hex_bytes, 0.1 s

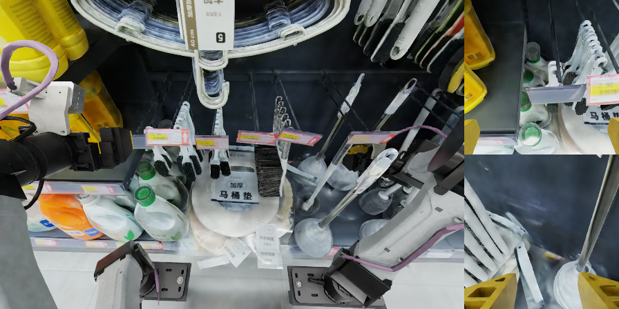R 391 515 428, -45 37 81, 88 5 47, 46. L -259 263 260, 4 55 84, 100 -1 -4, 94. Camera 862, -1 77 63, 100 1 0

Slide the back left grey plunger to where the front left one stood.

83682082A7F580680B82F800800800800800800000
